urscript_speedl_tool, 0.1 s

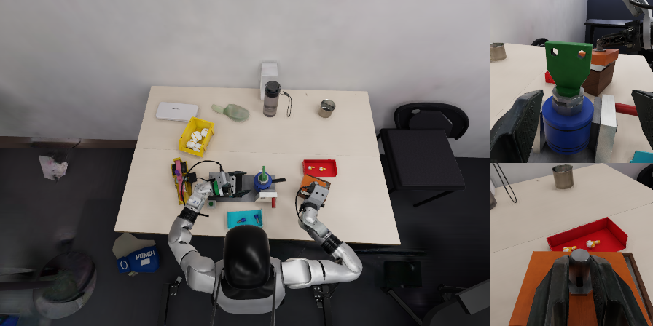R 266 918 323, 33 28 90, 92 11 -38, 16. L -8 896 327, 98 -1 20, 20 -2 -98, 70. Camera 1058, -1 91 41, 100 2 0

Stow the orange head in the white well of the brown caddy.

speedl(in_tool([0.023, 0.046, 0.044, -0.08, 0.01, 0.02]), a=5) # right
rq_move(254) # right
speedl(in_tool([0.000, 0.000, 0.000, 0.00, 0.00, 0.00]), a=5) # left
rq_move(36) # left
